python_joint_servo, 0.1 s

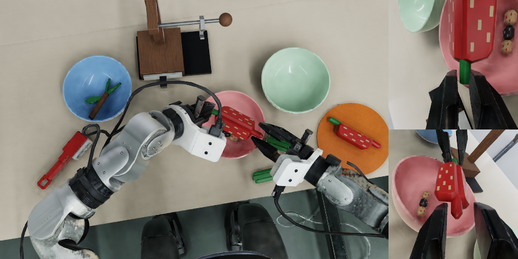R joints -10 -78 37 -24 21 -16 -4, 261 -108 87, 68 68 -27, 68 -46 57, 25. L joints -61 46 -50 -11 10 13 -50, 316 -22 82, 34 -65 -68, -62 39 -68, 9. Camera 146 27 816, 19 -2 -98, -12 -99 0
right.servo_j([-0.167, -1.370, 0.638, -0.418, 0.370, -0.288, -0.068])
right.gripper.move(0.025)
left.servo_j([-1.073, 0.800, -0.870, -0.193, 0.178, 0.227, -0.880])
left.gripper.move(0.009)

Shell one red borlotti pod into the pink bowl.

right.servo_j([-0.164, -1.372, 0.635, -0.416, 0.375, -0.300, -0.062])
right.gripper.move(0.026)
left.servo_j([-1.073, 0.799, -0.869, -0.188, 0.179, 0.232, -0.876])
left.gripper.move(0.000)
